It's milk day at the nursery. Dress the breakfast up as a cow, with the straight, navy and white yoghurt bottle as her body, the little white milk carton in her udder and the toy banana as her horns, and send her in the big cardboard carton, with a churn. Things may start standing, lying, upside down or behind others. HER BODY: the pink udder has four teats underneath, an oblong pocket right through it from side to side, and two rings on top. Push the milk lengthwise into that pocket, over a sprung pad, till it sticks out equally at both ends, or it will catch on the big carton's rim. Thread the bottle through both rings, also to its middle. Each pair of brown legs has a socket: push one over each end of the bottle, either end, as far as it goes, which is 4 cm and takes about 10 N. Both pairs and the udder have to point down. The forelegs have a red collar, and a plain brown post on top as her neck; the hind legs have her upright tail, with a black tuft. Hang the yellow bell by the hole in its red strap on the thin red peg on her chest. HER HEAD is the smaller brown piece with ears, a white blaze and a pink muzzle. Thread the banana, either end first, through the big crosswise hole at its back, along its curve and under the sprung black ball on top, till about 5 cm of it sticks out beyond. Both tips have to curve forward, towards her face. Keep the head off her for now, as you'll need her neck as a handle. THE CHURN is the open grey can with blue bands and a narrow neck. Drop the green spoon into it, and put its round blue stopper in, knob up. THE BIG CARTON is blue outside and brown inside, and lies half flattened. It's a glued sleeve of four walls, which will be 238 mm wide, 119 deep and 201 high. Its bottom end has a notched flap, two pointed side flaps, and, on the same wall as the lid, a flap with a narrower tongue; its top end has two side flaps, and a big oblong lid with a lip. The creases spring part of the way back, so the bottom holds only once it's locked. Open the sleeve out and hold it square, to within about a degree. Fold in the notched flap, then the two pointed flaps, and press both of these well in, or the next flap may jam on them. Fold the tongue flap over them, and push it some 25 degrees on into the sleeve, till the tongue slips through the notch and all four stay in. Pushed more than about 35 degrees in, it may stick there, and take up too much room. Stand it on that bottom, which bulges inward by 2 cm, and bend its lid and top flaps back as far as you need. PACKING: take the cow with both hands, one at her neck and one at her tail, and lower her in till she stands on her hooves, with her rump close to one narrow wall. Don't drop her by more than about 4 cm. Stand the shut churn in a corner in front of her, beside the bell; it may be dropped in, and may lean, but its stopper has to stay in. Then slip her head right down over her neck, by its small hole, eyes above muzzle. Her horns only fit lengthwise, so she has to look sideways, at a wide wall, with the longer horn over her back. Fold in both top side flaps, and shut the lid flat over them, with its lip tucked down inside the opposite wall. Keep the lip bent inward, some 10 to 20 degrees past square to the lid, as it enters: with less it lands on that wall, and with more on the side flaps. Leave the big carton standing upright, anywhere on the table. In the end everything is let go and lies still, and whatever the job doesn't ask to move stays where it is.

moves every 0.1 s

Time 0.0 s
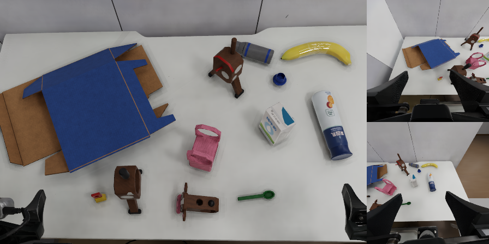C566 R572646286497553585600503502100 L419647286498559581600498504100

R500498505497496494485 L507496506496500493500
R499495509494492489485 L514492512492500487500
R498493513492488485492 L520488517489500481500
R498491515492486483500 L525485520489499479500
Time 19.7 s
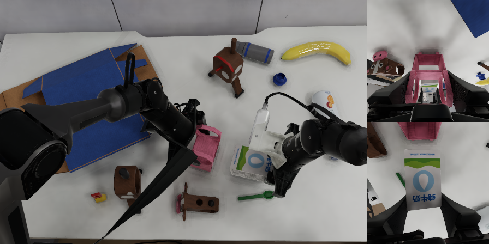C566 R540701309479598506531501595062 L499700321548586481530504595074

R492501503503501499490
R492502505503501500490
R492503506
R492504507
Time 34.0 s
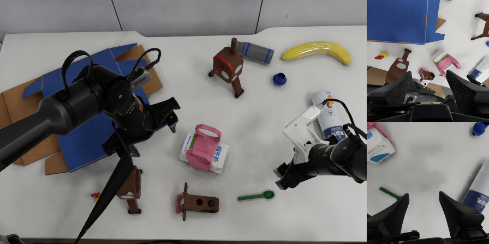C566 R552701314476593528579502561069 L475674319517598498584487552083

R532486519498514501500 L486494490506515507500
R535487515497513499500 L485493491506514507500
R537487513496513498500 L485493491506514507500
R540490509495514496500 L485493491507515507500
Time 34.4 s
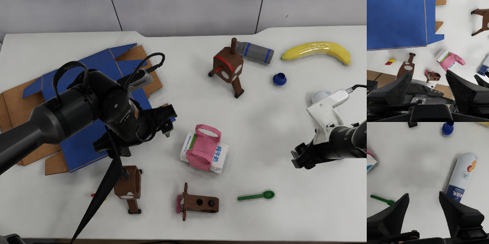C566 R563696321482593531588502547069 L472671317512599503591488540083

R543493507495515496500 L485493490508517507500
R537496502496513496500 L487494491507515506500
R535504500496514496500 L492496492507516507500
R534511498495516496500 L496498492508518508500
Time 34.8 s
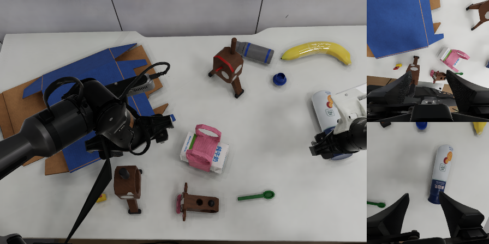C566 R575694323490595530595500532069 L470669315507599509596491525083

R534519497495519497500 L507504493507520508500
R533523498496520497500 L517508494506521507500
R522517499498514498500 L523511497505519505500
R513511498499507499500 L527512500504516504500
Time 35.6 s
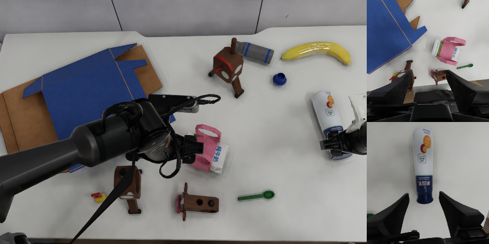C566 R584699323498596527599498513069 L483676313502599513600499495083

R502504496 L528509503503512501500
R502504495 L527509502503512501500
R502504495 L526508502503511501500
R502504496 L523506502503510501500
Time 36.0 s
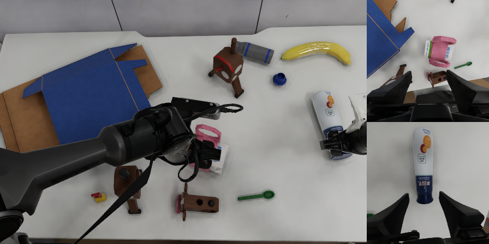C566 R584699323498596527599498513069 L492681313501599513599501483083

R502504496 L519505502503508501500
R502504495 L513502501503506501500
R502504495 L511501501503506500500
R502504496 L510500501502506500500
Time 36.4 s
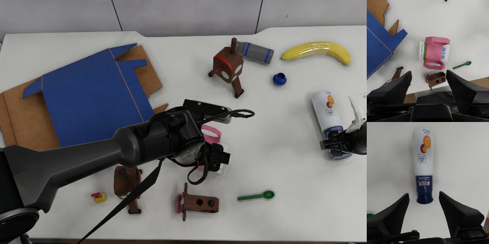C566 R584699323498596527599498513069 L496682313501599514598502479083

R502504495 L511501502502506500500
R502504496 L512501502502506500500
R502504496 L511501501502505500500
R502504495 L511501500502505500500
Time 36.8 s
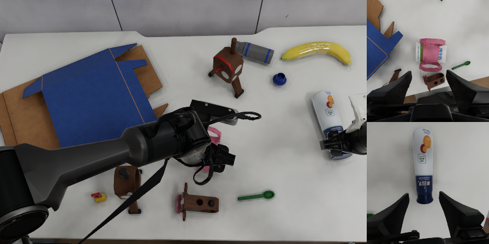C566 R584699323498596527599498513069 L499684313501599514597502476083

R502504495 L508499500502504500500
R502504496 L506498501502504500500
R502504496 L504498501502503500500
R502504495 L503497501502503500500
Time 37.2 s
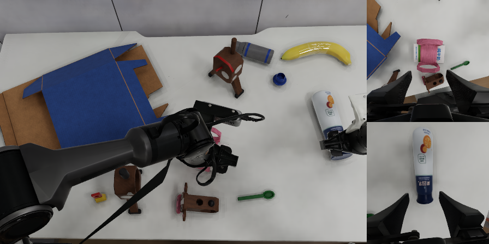C566 R584699323498596527599498513069 L500684313501599514597502474083

R502504495 L503497501502503500500
R502504496 L503497501502503500500
R502504496 L502497501502503500500
R502504495 L502498501502503500500
R502504495 L502498501502503500500
R502504495 L502498501502503500500
R502504495 L502498501502503500500
R502504496 L502498501502503500500
R502504496 L502498500
R501503497 L501498500
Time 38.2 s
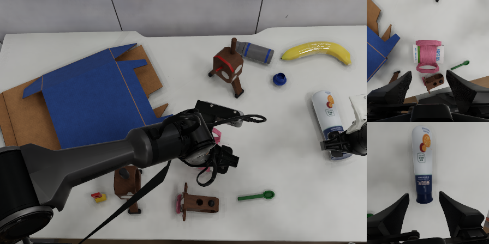C566 R584700323498596527599498513069 L501684313502599516596503472083

R501503497
R501503497
R501503497
R501503497
R500503497
R500503497
R500503497
R500503497
R500503498
R500503498
R500502498
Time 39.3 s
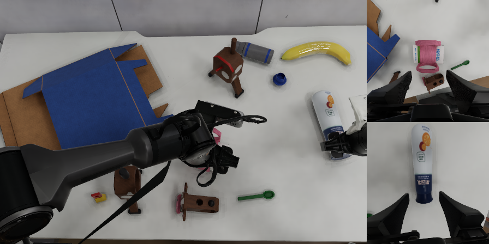C566 R584700322498596527599498513069 L501684313502599516596503472083

R500502498
R500501498
R500501498
R500501498
hold
R500501498
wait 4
R500507503 L500506501
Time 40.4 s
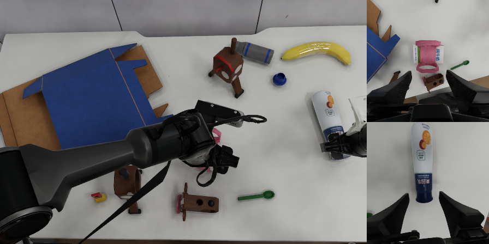C566 R584701322498596526599498513069 L501683313502599516596503472083

R499513505 L500512502500502500500
R498517506 L499518503500503500500
R497517507 L497523502500504501500
R498515506 L495524503
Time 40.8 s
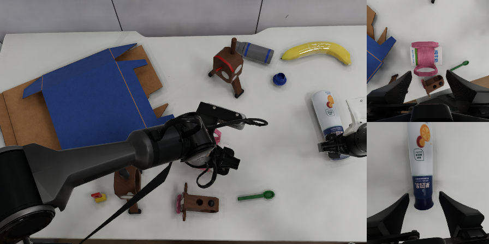C566 R585706323499596526599498512069 L502686314504598517595501468083

R498513505 L494522503
R498510505 L495519503499501501500
R497509504 L495517502
R497506503 L495514501
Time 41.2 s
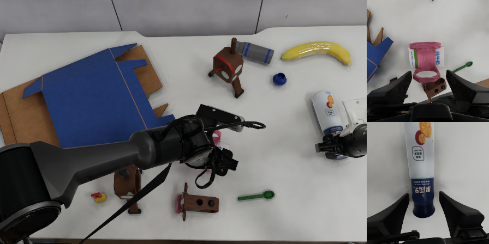C566 R584709324499596526599498511069 L502690314505598518594501466083

R498506503 L495514501
R498507503 L495514501
R498505503500499500460 L495515501
R498503502500499500460 L495516501
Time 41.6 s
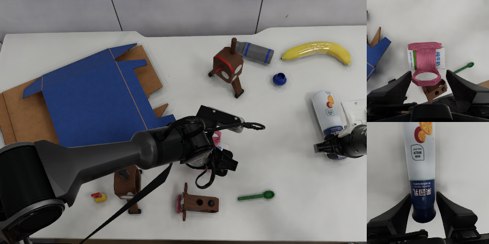C566 R584711325499596526599498511055 L502692315506598517594501466083

R498501502500499500460 L495514501498499502460
R498500502500499500460 L495511500499499502460
R498500502500499499460 L494509500499499502460
R498500502500499500460 L495508500499499502460
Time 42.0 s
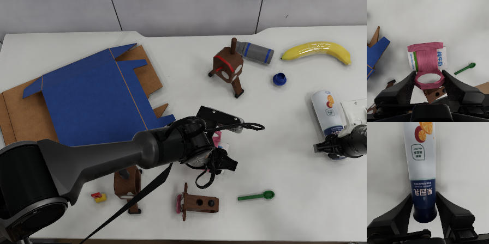C566 R584711325499596526599498512050 L502693315505598517594501466060

R498500502 L495508499499499502460
R498500502 L495508499499499502460
R498500502 L495508499
R498500502 L495508499
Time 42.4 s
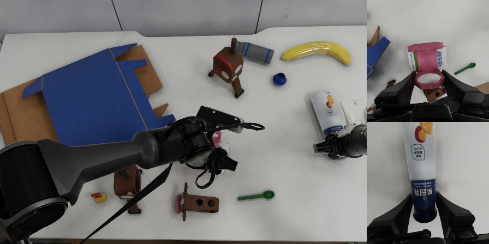C566 R584711325499596526599498512050 L502693315505598517594501466060

R499500502 L495508499
R499500502 L495508499
R499500502 L496507500
R499500502 L496507500
R499500502 L496507500
R498500502 L496507499
R498500502 L496507499
R499500502 L496507500
L496507500
R499500502 L496507499
L496507499
R499497501 L498500500
R500494500 L500494500
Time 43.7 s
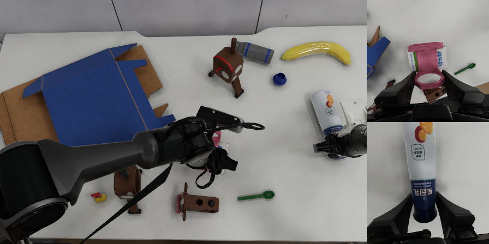C566 R584711325499596526599498512050 L502693315505598517594501467060

R500494500 L500494500
R500494500 L500495500
R500494500 L500494500
R499494500 L500494500
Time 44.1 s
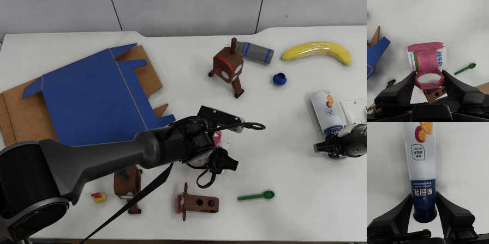C566 R584711325499597526599498512050 L502693315505598517594501467060

R499493501 L500494500
R499493501 L500493500
R499482502 L498483500500501500490
R499471503 L497473501
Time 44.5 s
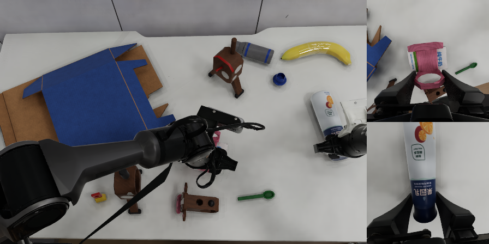C566 R584710324498597525599499512049 L501693315503599517594503467060

R492468496500498503490 L498474503500509499490
R485471489498496507490 L502476506501515497490
R487480491498496506490 L506481508502520496490
R492488496499498504490 L507484508502521495490
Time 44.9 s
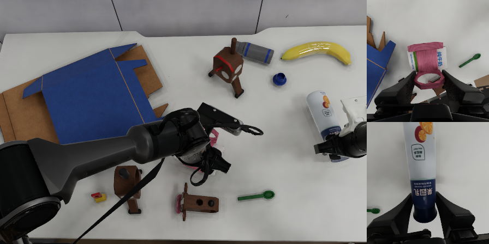C566 R579703320491598520598506517049 L499690315501599514587506451060

R499491502 L508485508502522495490
R501492505503501500490 L508486509502523494490
R502492505503501499490 L508487509502523494490
R502492505503501499490 L508486509502523494490
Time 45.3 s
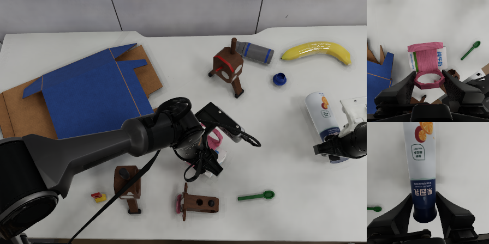C566 R579702320490598519598507517049 L499690316505599511572504430060

R502492505503501499490 L508486508502523494490
R502493505503501500490 L509486508502522494490
R491490494499498505490 L509486509503521494490
R480487483496496510490 L510486509503521494490
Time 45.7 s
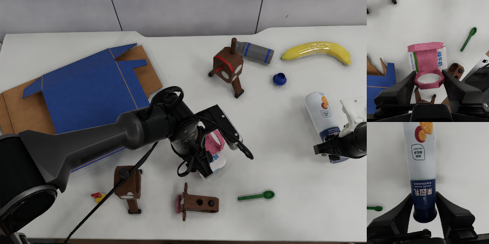C566 R578702319488598518598509517049 L498690316508599508552503415060

R480487482495496510490 L510486509503515494490
R476487477493495512490 L510486509502515494490
R473487473492495514490 L509487508502516495490
R477488477494496512490 L508488507502514495490
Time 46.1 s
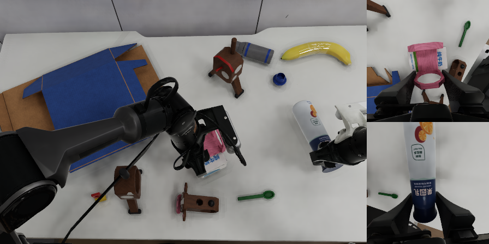C566 R570699312474596509595523522049 L499689317512599507535502406060

R474487473492495513490 L507489506501515496490
R472486471491495514490 L506490506501516496490
R476488476493496512490 L506489505501513496490
R474487473492495514490 L506489505501514496490
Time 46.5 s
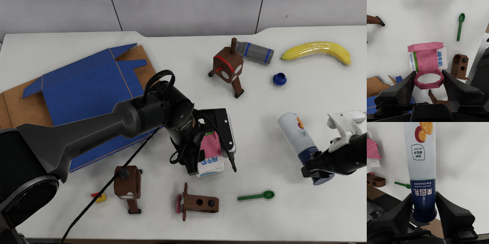C566 R562696304461592499590538523049 L499689317513599504518502402060

R471486471491494515490 L507489506501516496490
R475487474493495513490 L507489506501514496490
R473486472492495514490 L506489506501515496490
R470485469491494516490 L506489505501516496490
